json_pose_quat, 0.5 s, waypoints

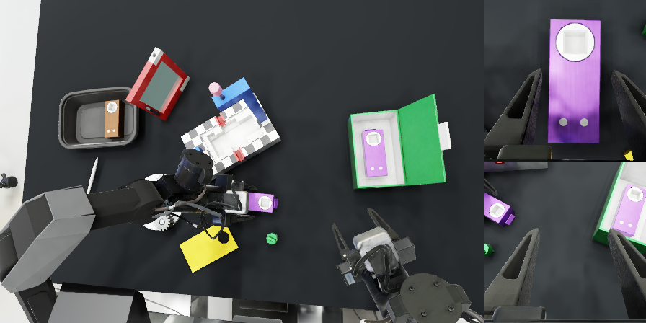R 261 -258 176, 74 35 -58, 43 -90 0, 55. L 287 -54 27, -5 -67 -74, -100 6 0, 56. Camera 299 -196 730, 11 22 -97, 2 -97 -22
{"right": {"position": [0.261, -0.258, 0.176], "rotation": [0.102, -0.866, -0.196, -0.448], "gripper": 0.055}, "left": {"position": [0.287, -0.054, 0.027], "rotation": [0.264, 0.639, -0.680, 0.245], "gripper": 0.056}}

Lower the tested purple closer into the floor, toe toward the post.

{"right": {"gripper": 0.056}, "left": {"position": [0.288, -0.053, 0.026], "rotation": [0.262, 0.641, -0.679, 0.245], "gripper": 0.016}}
